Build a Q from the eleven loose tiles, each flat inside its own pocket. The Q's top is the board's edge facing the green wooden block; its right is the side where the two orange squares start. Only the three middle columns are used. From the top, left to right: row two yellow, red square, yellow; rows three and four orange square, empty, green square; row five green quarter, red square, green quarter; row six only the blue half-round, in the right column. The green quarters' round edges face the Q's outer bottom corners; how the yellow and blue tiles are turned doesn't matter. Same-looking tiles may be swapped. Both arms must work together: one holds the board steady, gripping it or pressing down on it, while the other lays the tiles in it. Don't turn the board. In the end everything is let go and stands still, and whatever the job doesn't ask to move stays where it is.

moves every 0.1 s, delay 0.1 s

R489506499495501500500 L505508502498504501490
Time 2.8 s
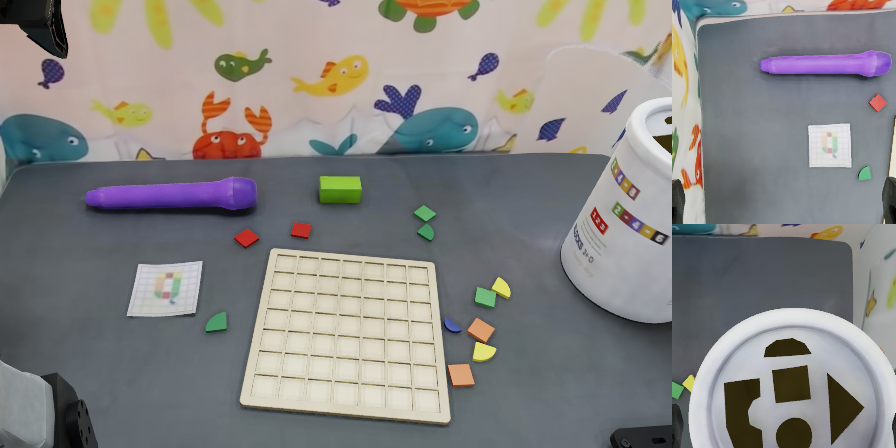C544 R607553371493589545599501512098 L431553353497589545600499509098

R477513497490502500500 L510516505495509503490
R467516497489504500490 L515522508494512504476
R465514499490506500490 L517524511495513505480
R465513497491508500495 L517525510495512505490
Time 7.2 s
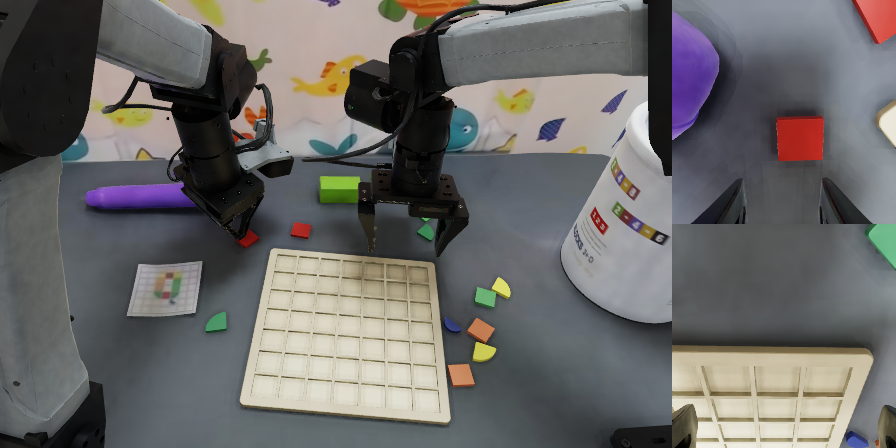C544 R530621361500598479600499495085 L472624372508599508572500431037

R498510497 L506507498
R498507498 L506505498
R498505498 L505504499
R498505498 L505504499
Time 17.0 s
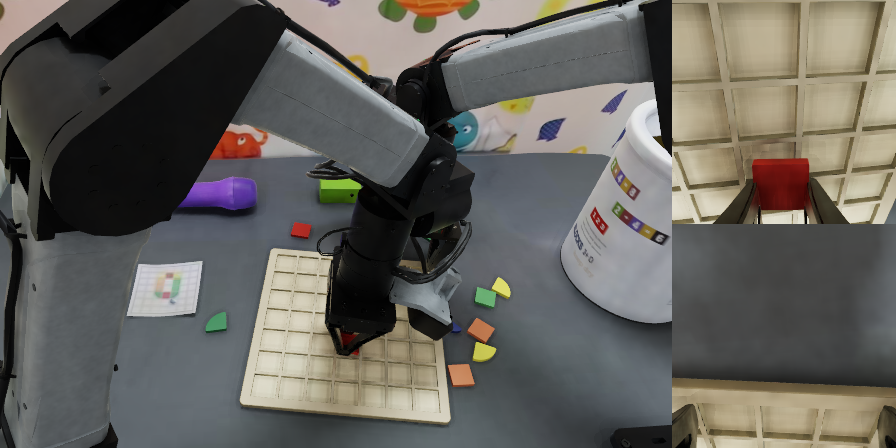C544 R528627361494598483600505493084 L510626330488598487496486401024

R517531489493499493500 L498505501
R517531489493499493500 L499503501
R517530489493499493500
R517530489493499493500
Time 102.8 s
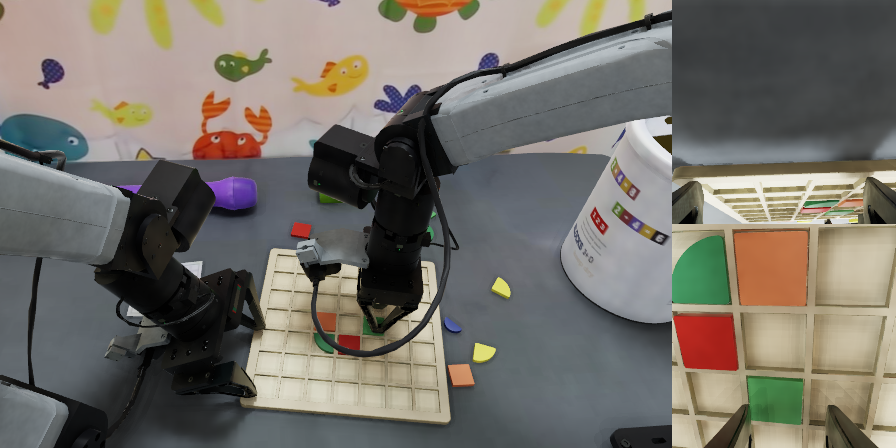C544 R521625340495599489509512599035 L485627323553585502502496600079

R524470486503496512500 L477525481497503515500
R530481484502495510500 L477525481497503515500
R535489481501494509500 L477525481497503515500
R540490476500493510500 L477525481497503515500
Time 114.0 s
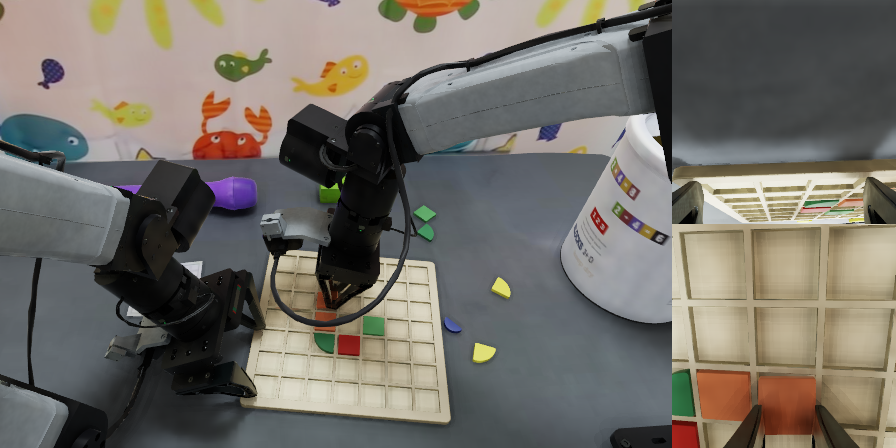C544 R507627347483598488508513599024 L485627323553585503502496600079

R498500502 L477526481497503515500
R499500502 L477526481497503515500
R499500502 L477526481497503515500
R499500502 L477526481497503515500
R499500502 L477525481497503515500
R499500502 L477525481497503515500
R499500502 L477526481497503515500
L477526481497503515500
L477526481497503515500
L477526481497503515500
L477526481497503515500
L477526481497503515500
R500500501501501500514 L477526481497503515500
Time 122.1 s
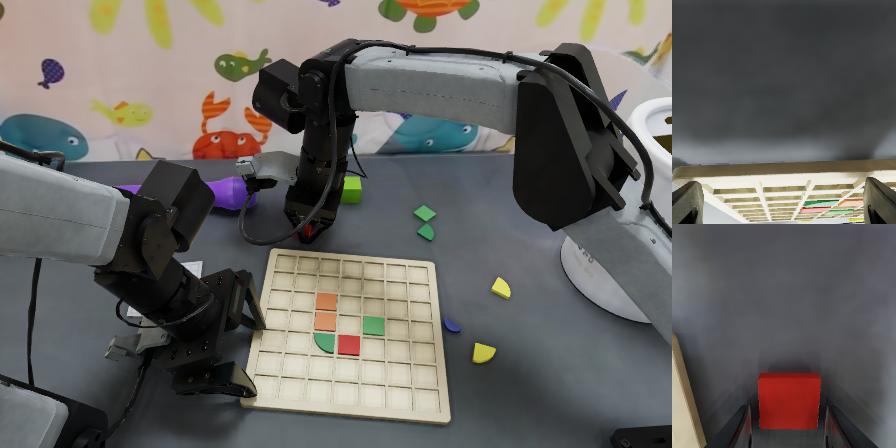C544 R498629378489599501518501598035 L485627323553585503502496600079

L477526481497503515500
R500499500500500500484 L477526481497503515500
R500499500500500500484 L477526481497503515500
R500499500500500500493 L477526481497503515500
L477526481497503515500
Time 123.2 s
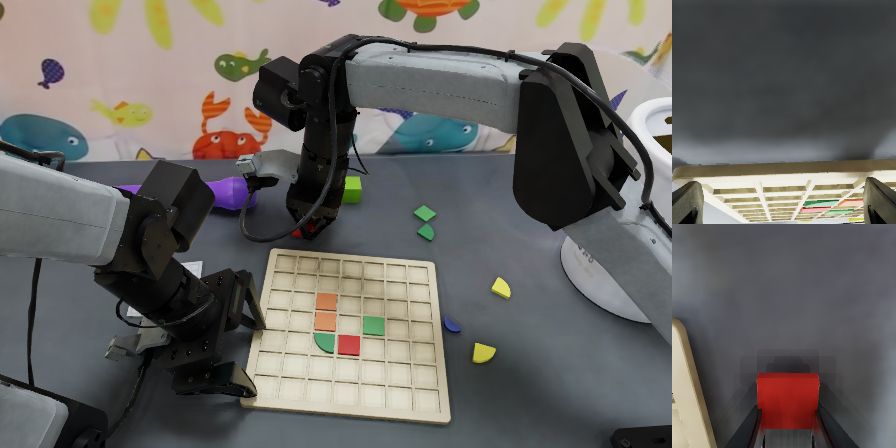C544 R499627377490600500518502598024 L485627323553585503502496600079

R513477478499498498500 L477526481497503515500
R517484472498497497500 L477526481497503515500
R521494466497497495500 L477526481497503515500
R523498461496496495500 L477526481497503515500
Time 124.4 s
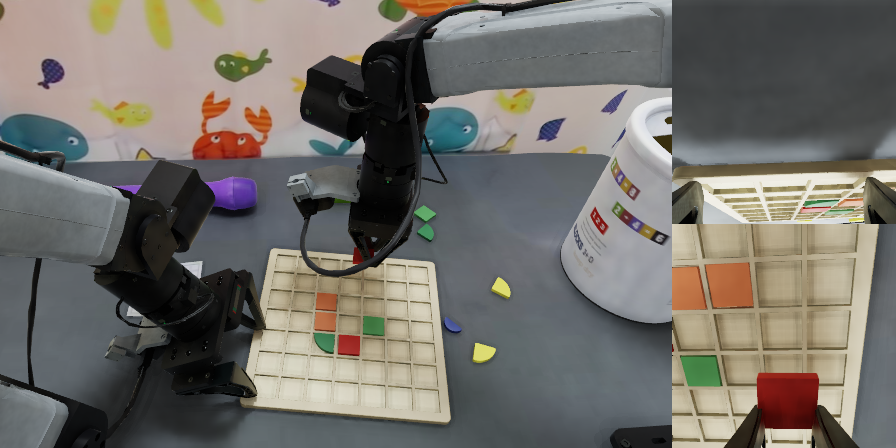C544 R520615353499600493512507599024 L485627323553584503502496600079

R512507473496498496500 L477526481497503515500
R503512485496498496500 L477526481497503515500
R496517494496498496500 L477526481497503515500
R493521496495498495500 L477525481497503515500
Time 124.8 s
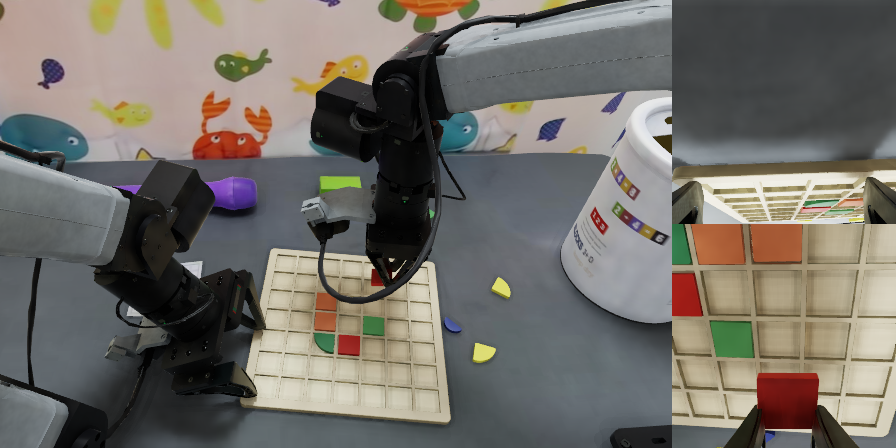C544 R524616348503600491510509599024 L485627323553584503502496600079

R492522497495498495500 L477526481497503515500
R491520499496498496500 L477526481497503515500
R490516501497498498500 L477526481497503515500
R489515502498499499500 L477526481497503515500
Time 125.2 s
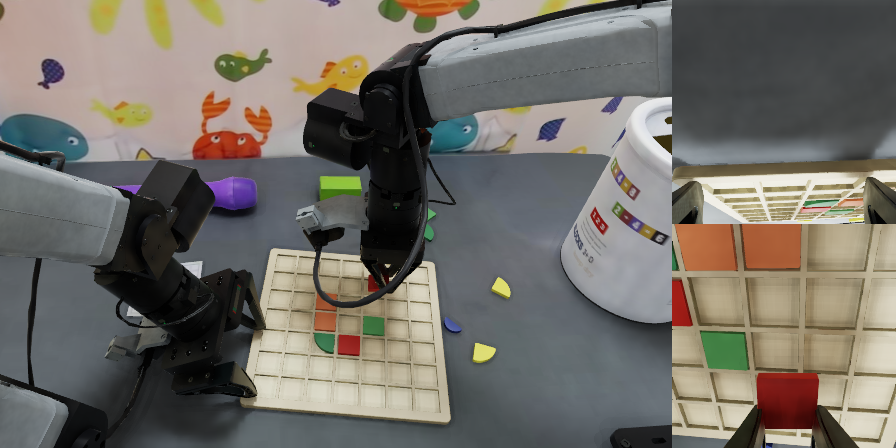C544 R523619349506599489509510599024 L485627323553584503502496600079

R489516502497499498500 L477526481497503515500
R490517503497499498500 L477526481497503515500
R490516502497499498500 L477526481497503515500
R493514500497499498500 L477526481497503515500
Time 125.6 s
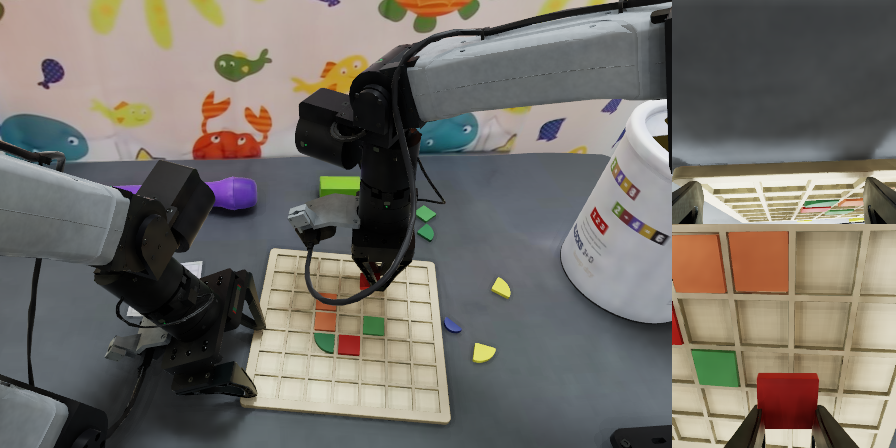C544 R521621350506599489509510599024 L485627323553584503502496600079

R494513498497499498500 L477526481497503515500
R495512497497499498500 L477526481497503515500
R496513497497499498500 L477526481497503515500
R496513497497499498500 L477526481497503515500
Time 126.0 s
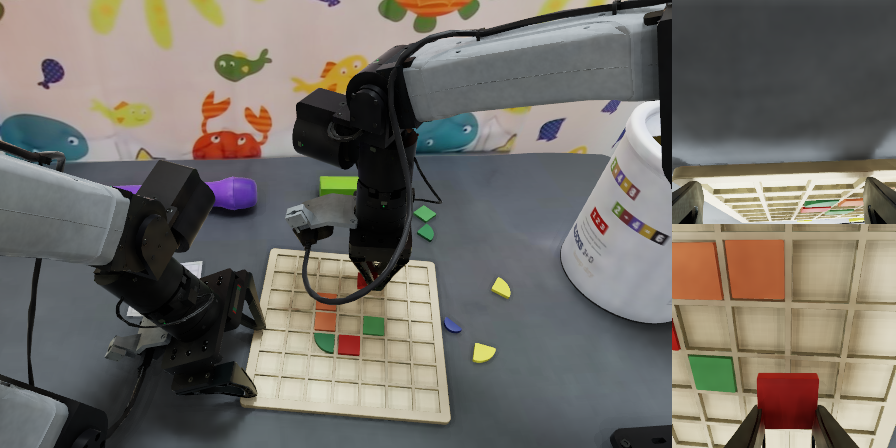C544 R520621350506599489508510599024 L485627323553584503502496600079

R497511497497499498500 L477526481497503515500
R497506498 L477526481497503515500
R498501499 L477525481497503515500
L477525481497503515500
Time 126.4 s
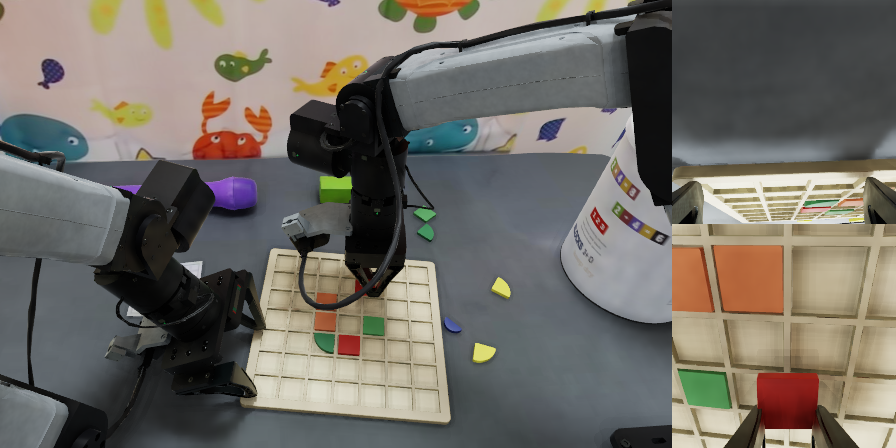C544 R520624350508599487508512599024 L485627323553584503502496600079

L477526481497503515500
L477526481497503515500
R498503501 L477526481497503515500
R496505503 L477526481497503515500
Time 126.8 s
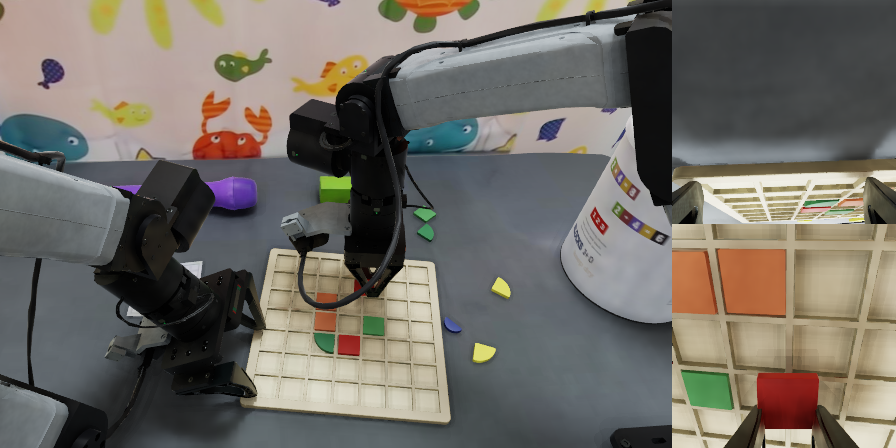C544 R519624350508599487508513599024 L485627323553584503502496600079

R496506503 L477526481497503515500
R496506504 L477526481497503515500
R496505505 L477526481497503515500
R497504505 L477526481497503515500
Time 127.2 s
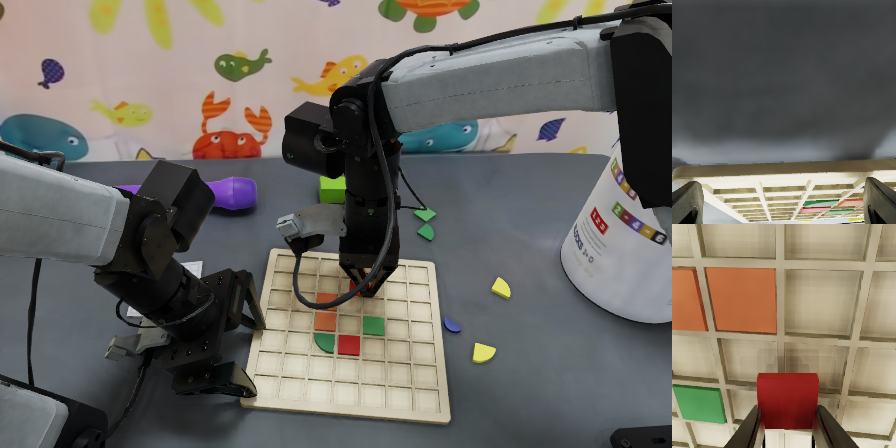C544 R518625351508599487508513599024 L485627323553584503502496600079

R497504504 L477526481497503515500
R497504504 L477526481497503515500
R498503503 L477526481497503515500
R500502502 L477526481497503515500
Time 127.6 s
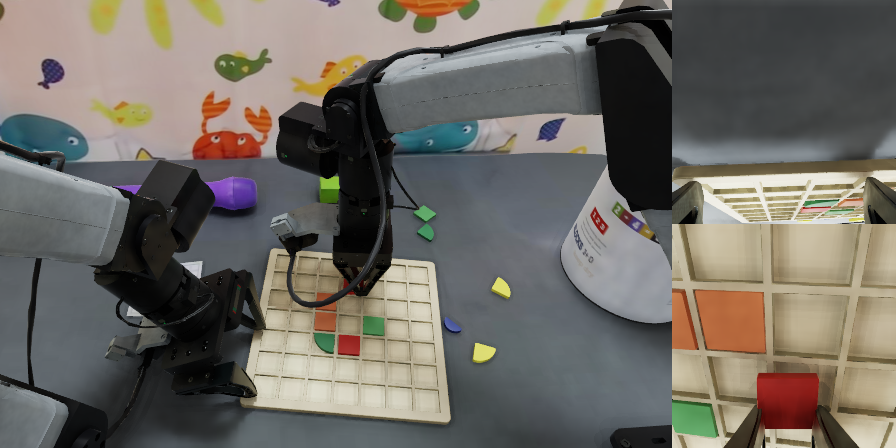C544 R516626352508599487507513599024 L485627323553584503502496600079

L477526481497503515500
L477526481497503515500
R501502501 L477525481497503515500
R501502501 L477525481497503515500
R501501501 L477526481497503515500
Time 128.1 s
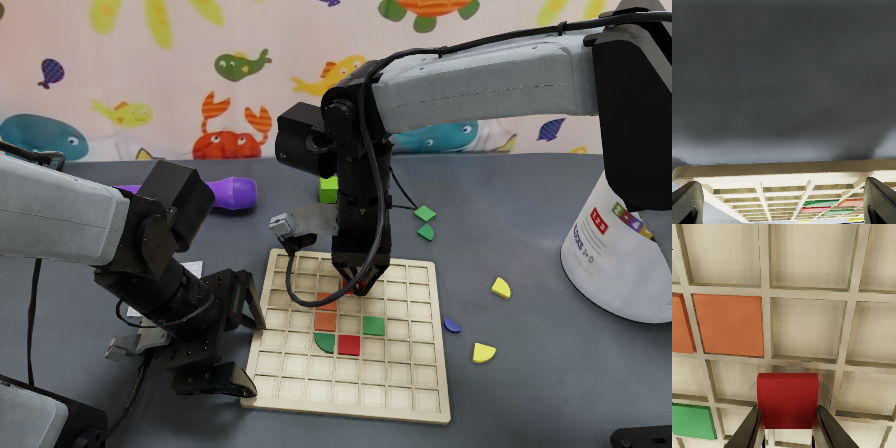C544 R516627352508599487507513599024 L485627323553584503502496600079

L477526481497503515500
L477526481497503515500
L477526481497503515500
R500500504 L477526481497503515500
R499501507 L477526481497503515500
R500501506 L477526481497503515500
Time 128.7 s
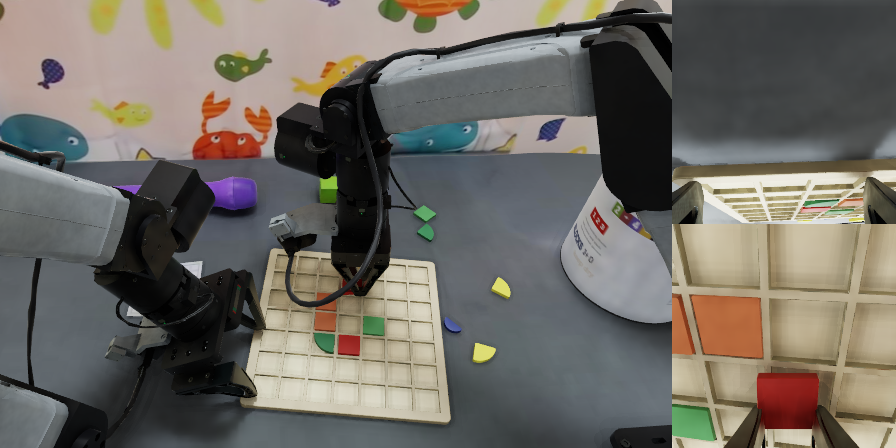C544 R516626353508599487507513599024 L485627323553584503502496600079

R501501506 L477526481497503515500
R500500506 L477526481497503515500
R500500505 L477526481497503515500
R500501503 L477526481497503515500
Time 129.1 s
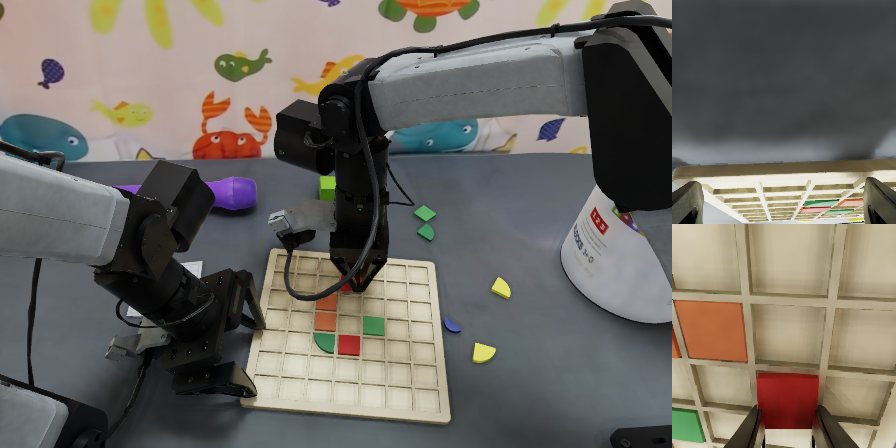C544 R516627354508599486507513599024 L485627323553584503502496600079

R500501503 L477526481497503515500
R500501503 L477526481497503515500
R500500503 L477526481497503515500
R500500503 L477526481497503515500
R500501503 L477526481497503515500
R501500502 L477526481497503515500
R501500502 L477526481497503515500
R501500502 L477526481497503515500
L477526481497503515500
R501500502 L477526481497503515500
L477526481497503515500
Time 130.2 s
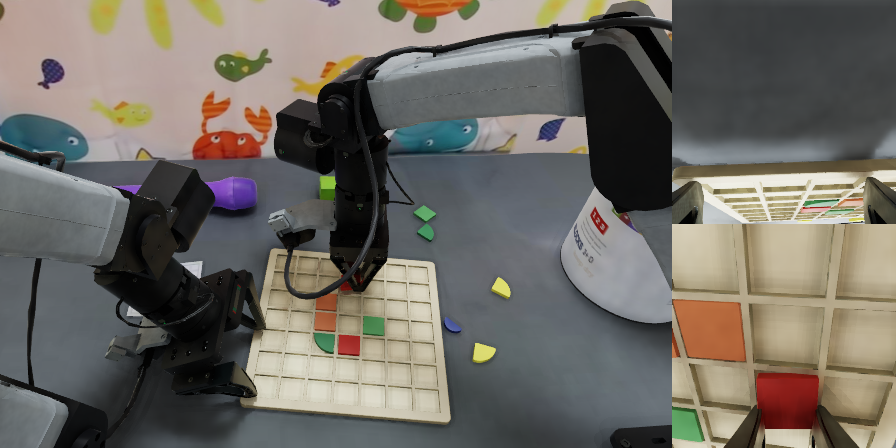C544 R516627354508599486507514599024 L485627323553584503502496600079

L477526481497503515500
L477526481497503515500
R501500501501501500514 L477526481497503515500
R501500501501501500511 L477526481497503515500
R500500500501500500506 L477526481497503515500
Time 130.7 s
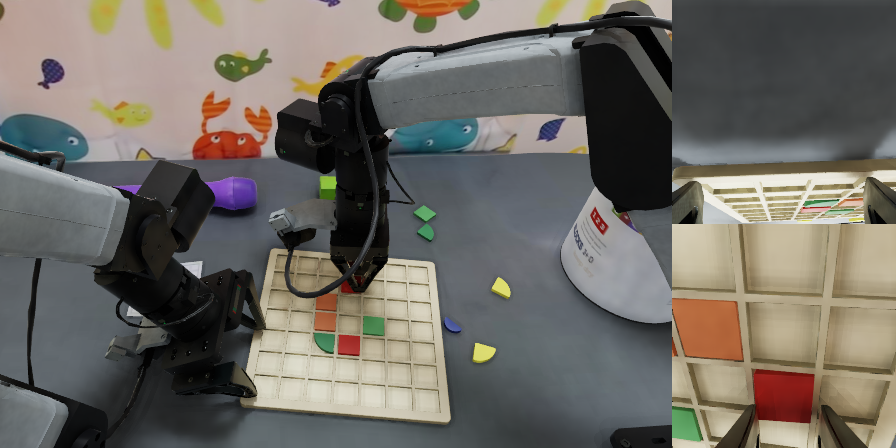C544 R516627355508599486508513599035 L485627323553584503502496600079

R499500497 L477526481497503515500
R498500496 L477526481497503515500
R499500495 L477526481497503515500
R498485497501500502500 L477526481497503515500
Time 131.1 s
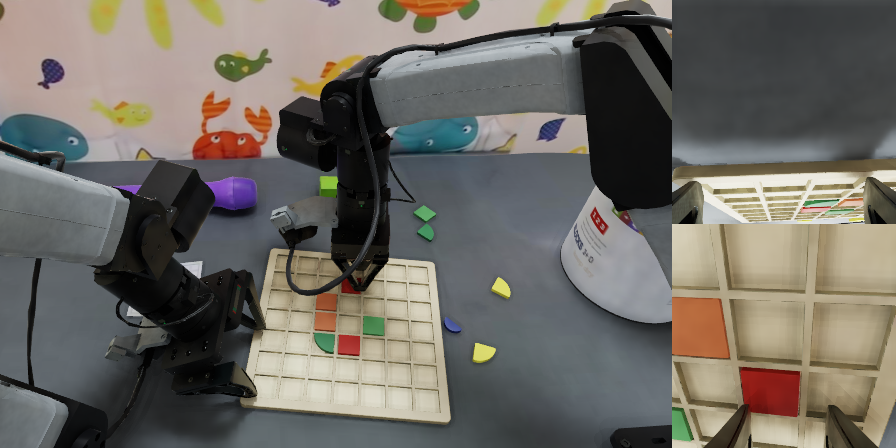C544 R516627356508599487508513599035 L485627323553584503502496600079

R497470499502500504500 L477526481497503515500
R508464493502495507500 L477526481497503515500
R517458489503490511500 L477525481497503515500
R518464489502490510500 L477526481497503515500
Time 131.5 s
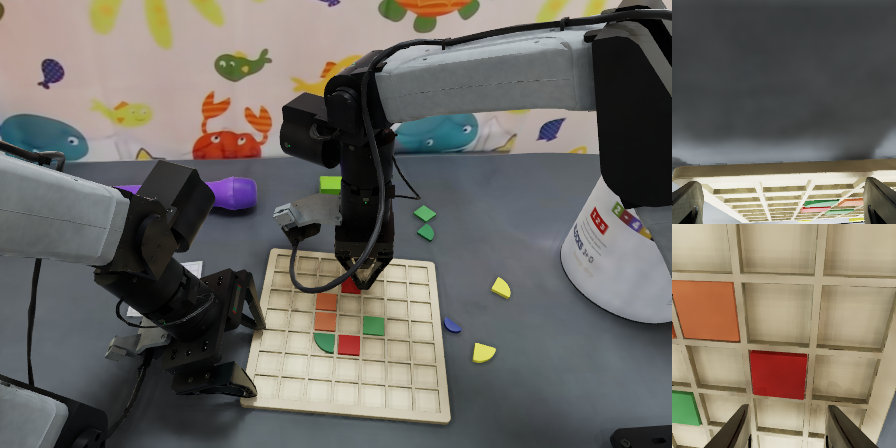C544 R519622354506599488505511599035 L485627323553584503502496600079

R523473485500489509500 L477526481497503515500
R530483483499488509500 L477526481497503515500
R536485479498488508500 L477526481497503515500
R535482479499487510500 L477526481497503515500
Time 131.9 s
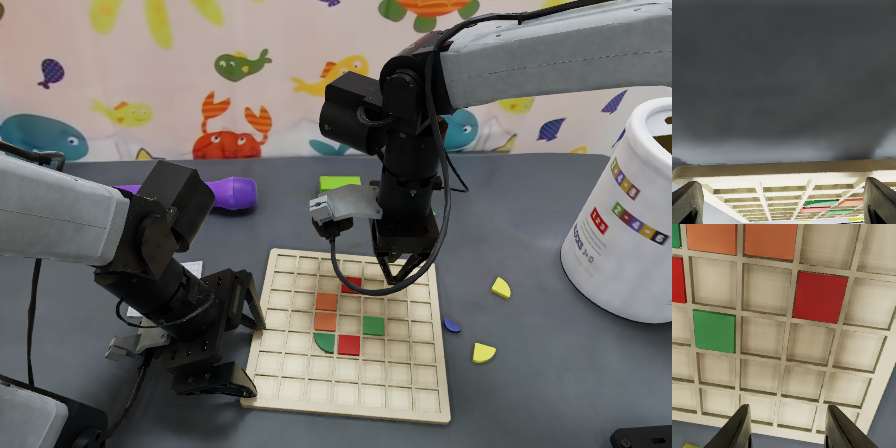C544 R528616350500599490494510599035 L485627323553584503502496600079

R535484478499486510500 L477526481497503515500
R535487477499486509500 L477526481497503515500
R535492476499485510500 L477526481497503515500
R535496476499485511500 L477525481497503515500
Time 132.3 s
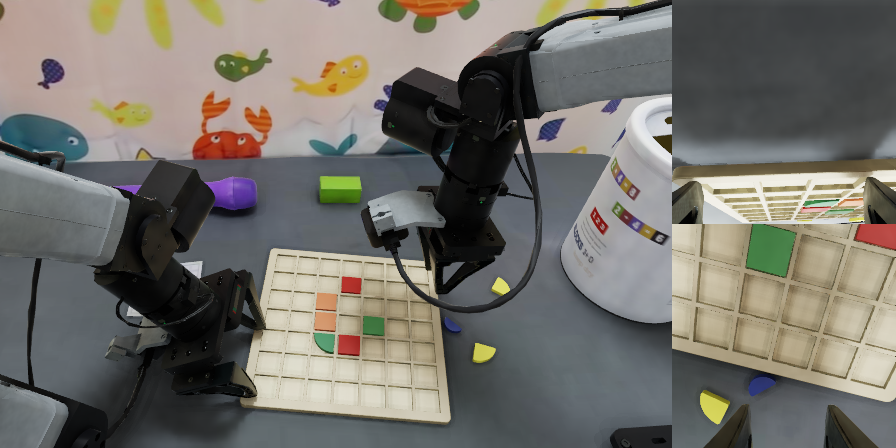C544 R540613344493599490482508598035 L485627323553584503502496600079

R533498476499485510500 L477526481497503515500
R529505476500483511500 L477526481497503515500
R524511477500482512500 L477526481497503515500
R520512479500484510500 L477526481497503515500
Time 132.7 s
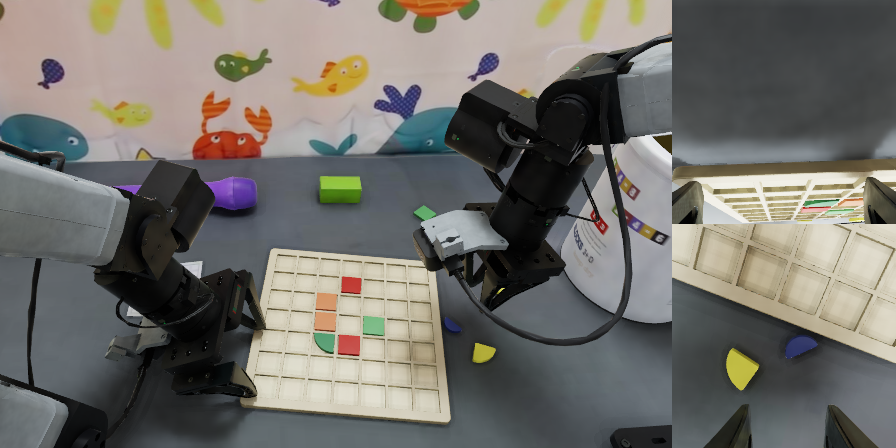C544 R550615339485598491468504595035 L485627323553584503502496600079

R511513482499487508500 L477526481497503515500
R503513486499490507500 L477526481497503515500
R500513488498493505500 L477526481497503515500
R501512489498495504500 L477526481497503515500
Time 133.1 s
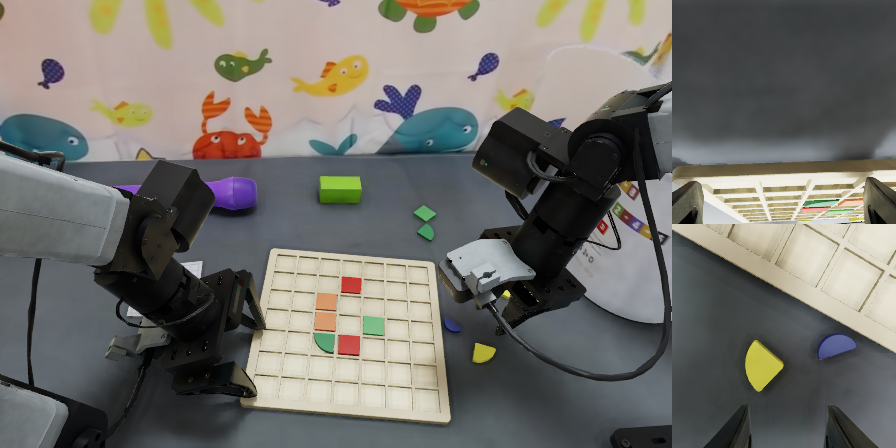C544 R552620336480597490458500591035 L485627323553584503502496600079

R501508490498496503500 L477526481497503515500
R501507489497497502500 L477526481497503515500
R500508490497498502500 L477526481497503515500
R500509490497498502500 L477526481497503515500
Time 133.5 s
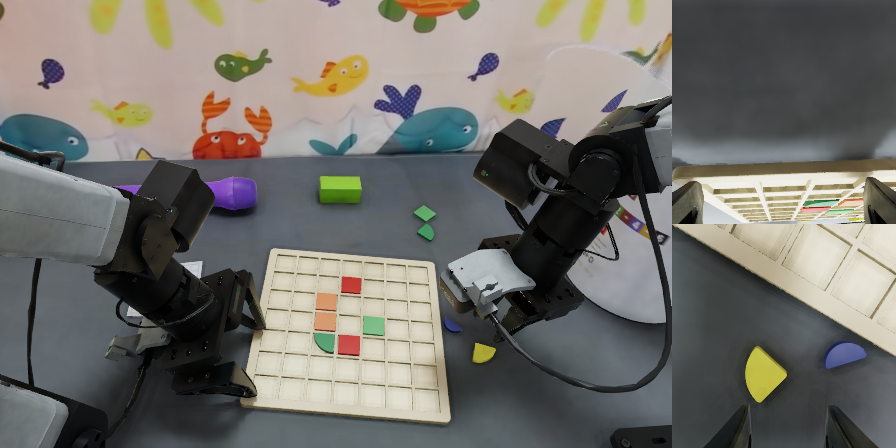C544 R552622336478597491457499590035 L485627323553584503502496600079

R501511489496498501500 L477526481497503515500
R501511489496498500500 L477526481497503515500
R501509489496498500500 L477526481497503515500
R501506489496498500500 L477526481497503515500
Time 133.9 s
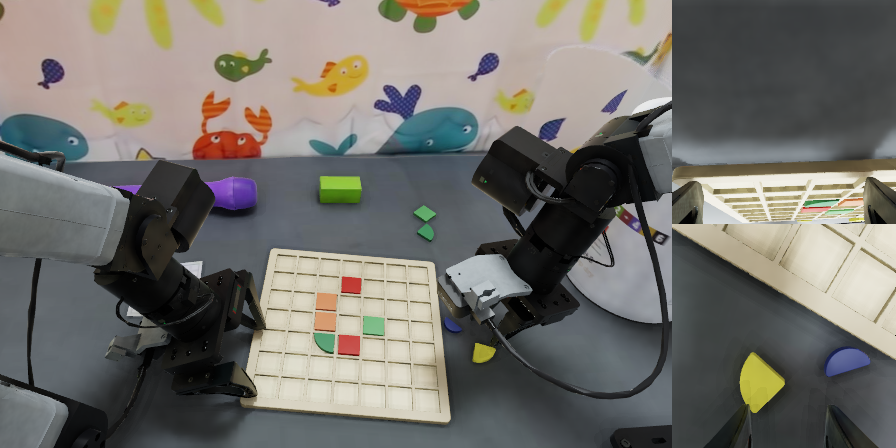C544 R552624336478597491457498590035 L485627323553584503502496600079

R501504489496498501500 L477526481497503515500
R501504489497498501500 L477526481497503515500
R501503489497498501500 L477526481497503515500
R501503490497499500500 L477526481497503515500
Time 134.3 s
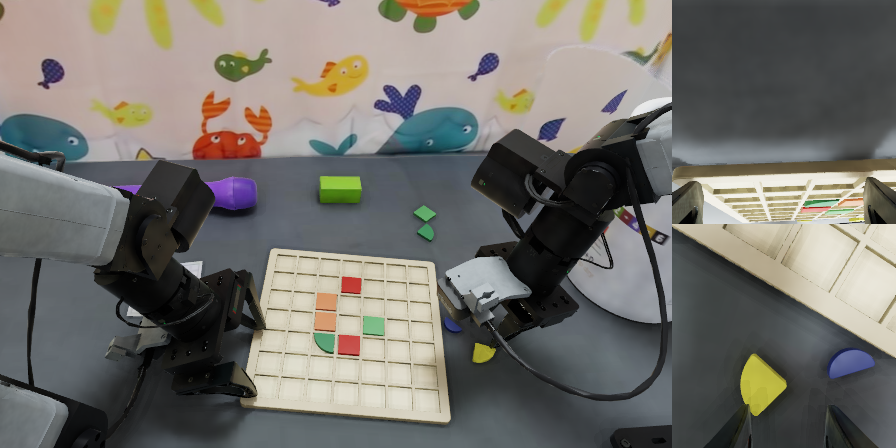C544 R552625335478597490457499590035 L485627323553584503502496600079

R500501492497499501500 L477526481497503515500
R500500495 L477526481497503515500
R500500496 L477526481497503515500
L477526481497503515500
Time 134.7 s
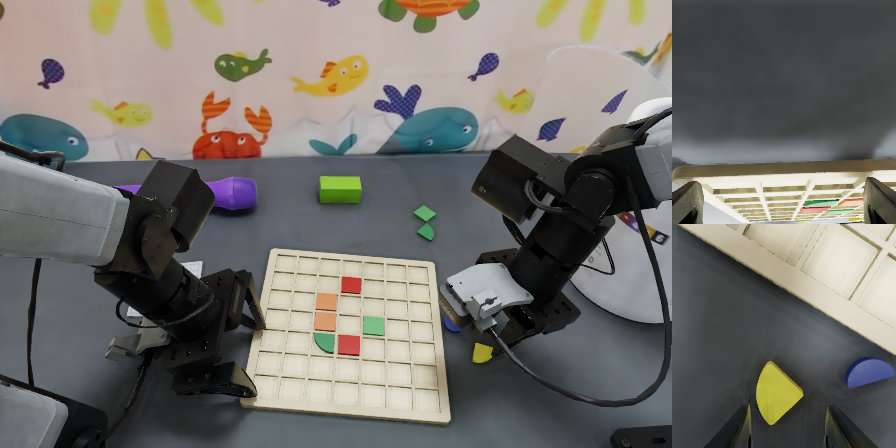C544 R552625333477597488456501590035 L485627323553584503502496600079

L477526481497503515500
L477526481497503515500
L477526481497503515500
R500502500 L476526481497503515500
R499505499501499500500 L477526481497503515500
R498507498 L477526481497503515500
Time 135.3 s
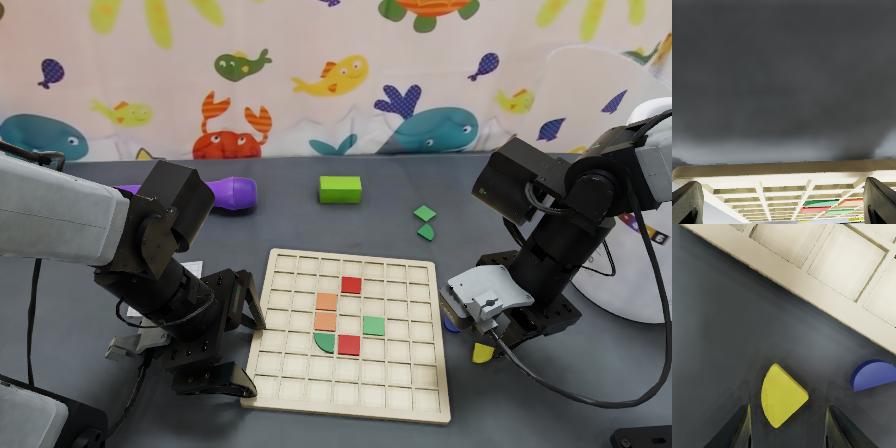C544 R552626333477597487456502590035 L485627323554584503502496600079

R498507499501498500500 L477526481497503515500
R500508500 L477526481497503515500
R500509500 L477526481497503515500
R501508499 L477526481497503515500
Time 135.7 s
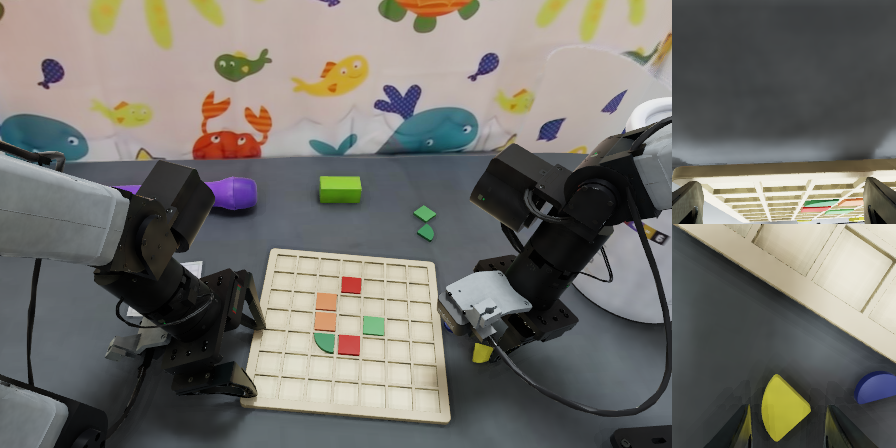C544 R551627332476596488454500589035 L485627323554584503502496600079

R501506500 L477526481497503515500
R500505501 L477526481497503515500
R500504501 L477526481497503515500
R500504501 L477526481497503515500
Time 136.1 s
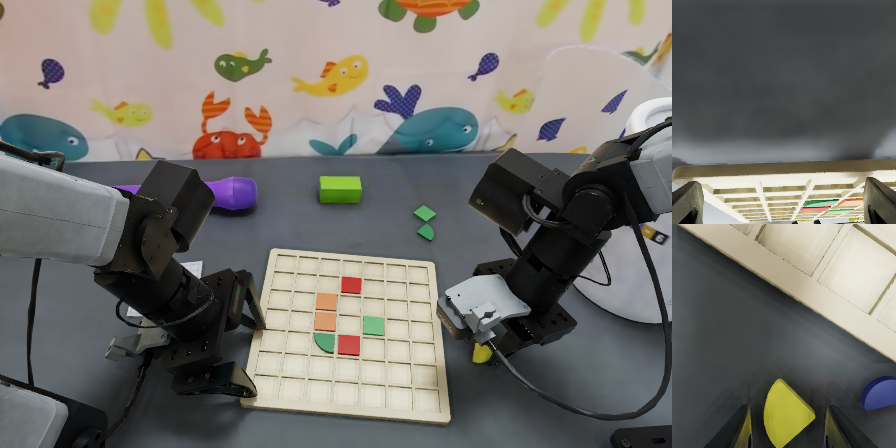C544 R551628332477596488454500589035 L485627323554584503502496600079

R501504501 L477526481497503515500
R501503501 L477526481497503515500
R501502501 L477526481497503515500
L477526481497503515500
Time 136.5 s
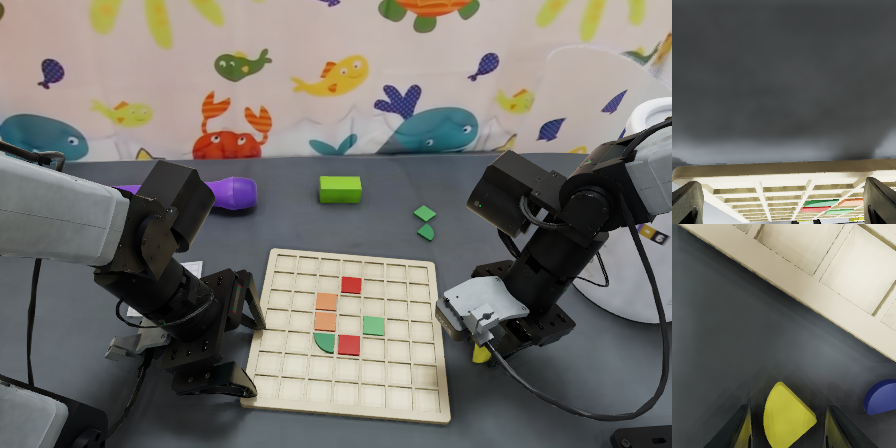C544 R551629332477597487454501589035 L485627323554584503502496600079

L477526481497503515500
L477526481497503515500
L477526481497503515500
R501500501500500500483 L477526481497503515500
R500500501500500500483 L477526481497503515500
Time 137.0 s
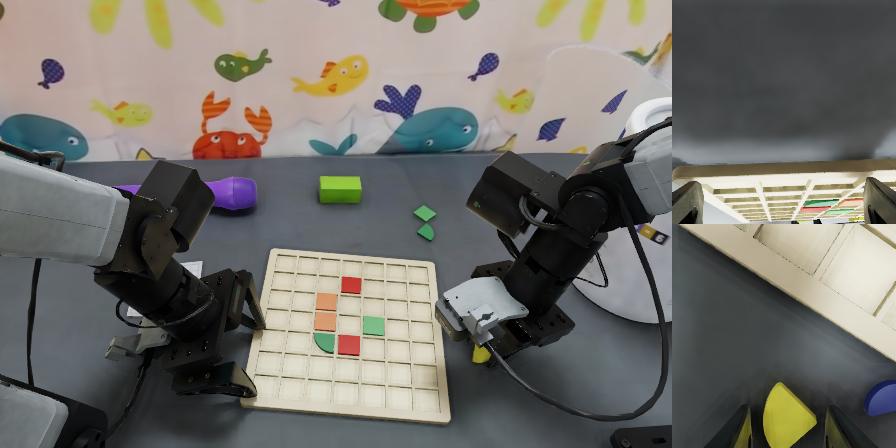C544 R551629332477597487454501589026 L485627323554584503502496600079

R500500501500500500491 L477526481497503515500
L477526481497503515500
L476526481497503515500
L477526481497503515500
R495486505503500503506 L477526481497503515500
R490472509506500506500 L477526481497503515500
R486469512505508504500 L477526481497503515500
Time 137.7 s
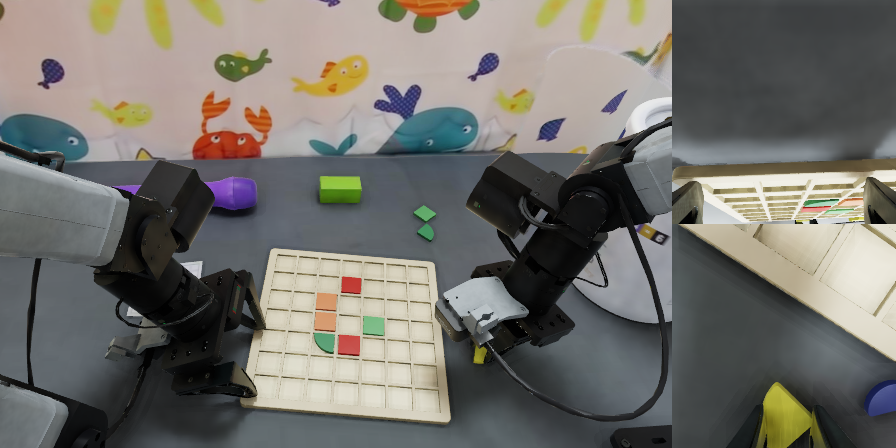C544 R552628331478597487454501589022 L485627323554584503502496600079

R481471516503516502500 L477526481497503515500
R480477515501523498500 L477526481497503515500
R482482512499526496500 L477526481497503515500
R482486512498528495500 L477526481497503515500
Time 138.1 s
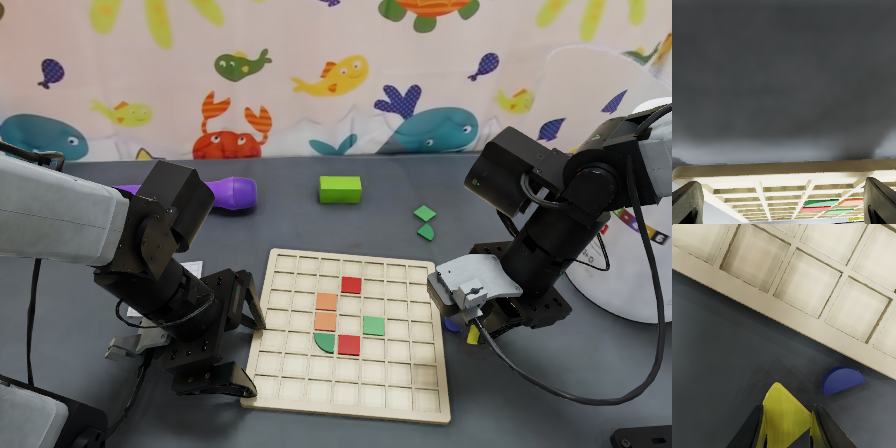C544 R548622334477597492465499594022 L485627323554584503502496600079

R482487512498530495500 L477526481497503515500
R480487513498531495500 L477526481497503515500
R480487513498531496500 L477526481497503515500
R479489513499531496500 L477526481497503515500
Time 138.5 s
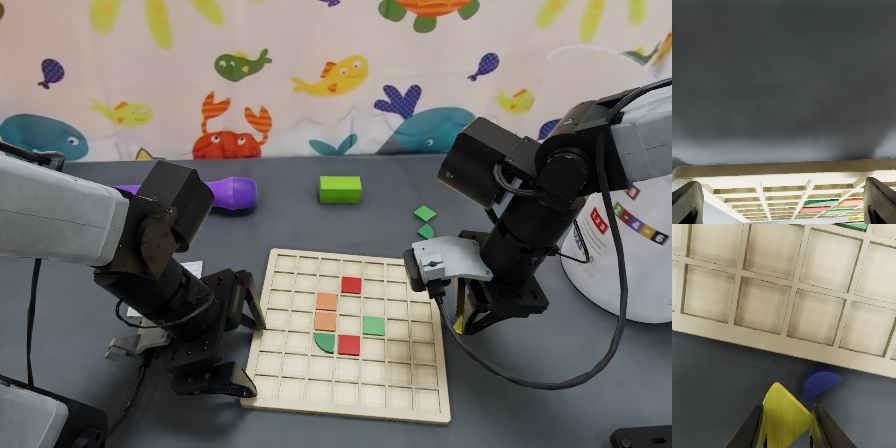C544 R544621337483598494494505600022 L485627323554584503502496600079

R480489513500531496500 L477526481497503515500
R480490513500531496500 L477526481497503515500
R480491513500531496500 L477526481497503515500
R480492513501531497500 L477526481497503515500
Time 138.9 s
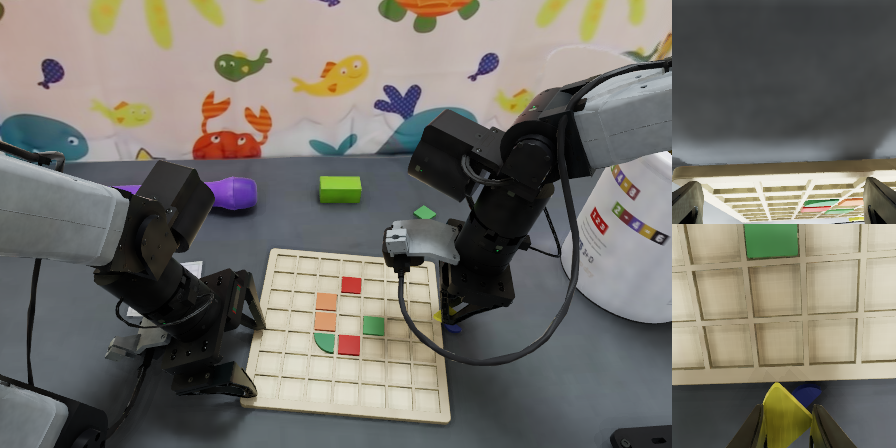C544 R540620339488599496518506598022 L485627323554584503502496600079

R480493513502531497500 L477526481497503515500
R481493513502531497500 L477526481497503515500
R482494513502531497500 L477526481497503515500
R483495513503531497500 L477526481497503515500
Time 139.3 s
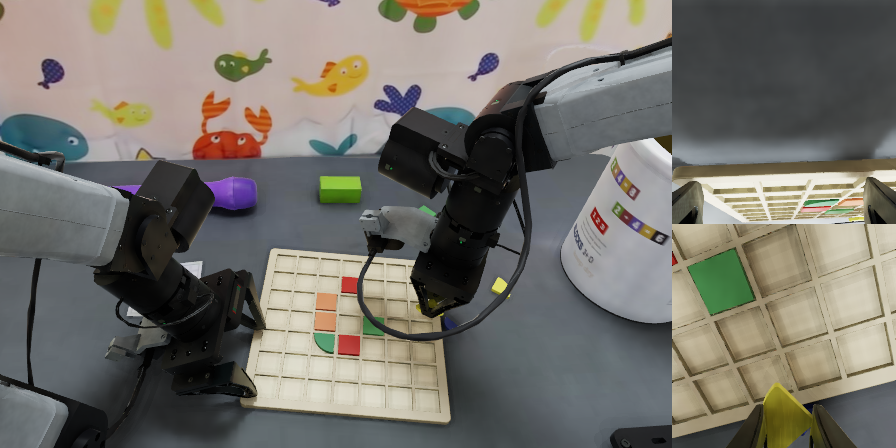C544 R535620341494600498547504588022 L485627323554584503502496600079

R484497512503531497500 L477526481497503515500
R483498513503527498500 L477526481497503515500
R484499514504522499500 L477526481497503515500
R486499513504517500500 L477526481497503515500
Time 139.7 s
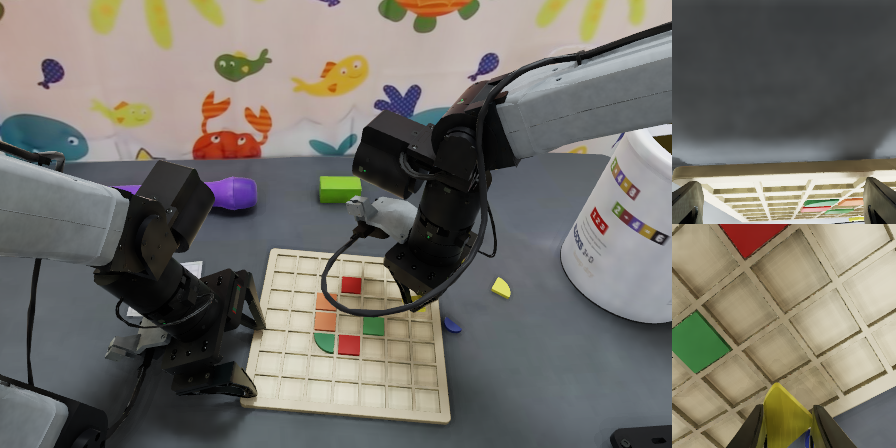C544 R532622344498600501568501573022 L485627323554584503502496600079

R487498512503512500500 L477526481497503515500
R487496511503507501500 L477526481497503515500
R487496511503505501500 L477526481497503515500
R488496511503503501500 L477526481497503515500
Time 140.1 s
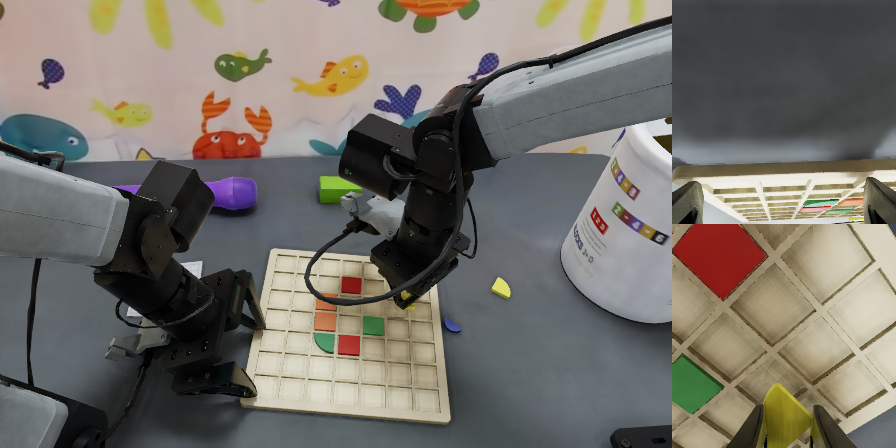C544 R530624345500600501573500568022 L485627323554584503502496600079

R488496512503503501500 L476526481497503515500
R490495511502502502500 L477526481497503515500
R492494509502502502500 L477526481497503515500
R492493507502502502500 L477526481497503516500
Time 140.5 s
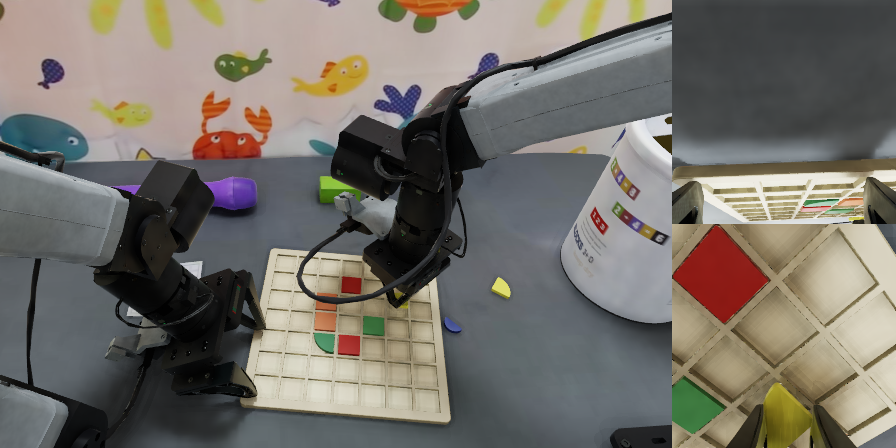C544 R528625346500600501574499568022 L485627323554584503502496600079

R492493507503502502500 L477526481497503516500
R492493507503502502500 L476526481497503516500
R493493507502502502500 L476526481497503516500
R494494506502502501500 L477526481497503516500
R497496503 L477526481497503516500
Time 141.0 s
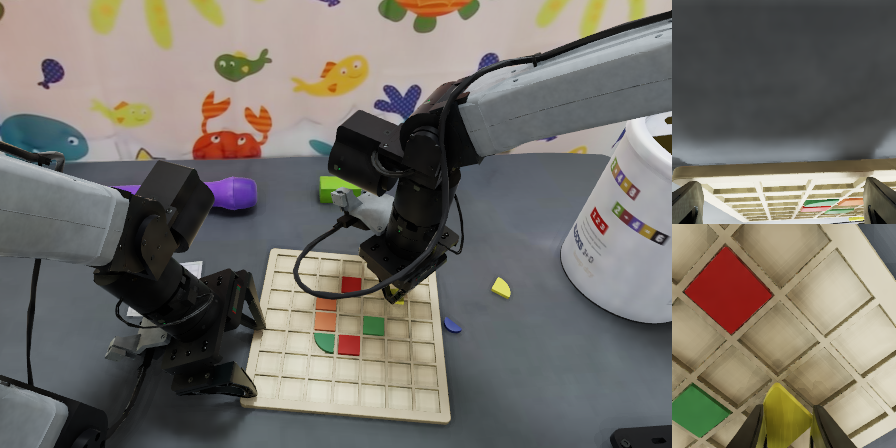C544 R526624348498600503574500567022 L485627323554584503502496600079

L476526481497503516500
L477526481497503515500
L477526481497503516500
L477526481497503516500
